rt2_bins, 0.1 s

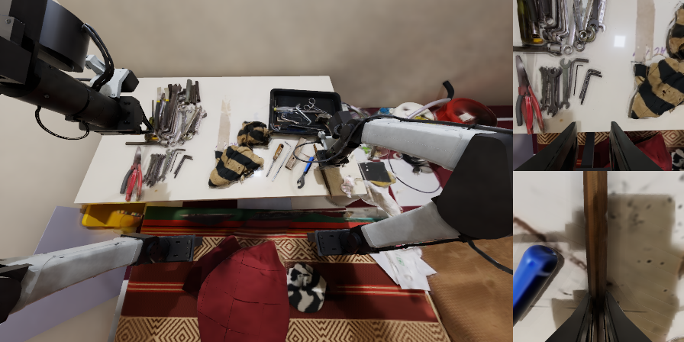R 288 -290 13, 0 0 -100, 11 -99 0, 12. L 296 277 264, 33 0 -94, -1 -100 0, 30. Camera 55 4 562, 37 -3 -93, -3 -100 1

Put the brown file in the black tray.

0 128 128 128 127 128 128 255 128 128 128 128 128 128 177
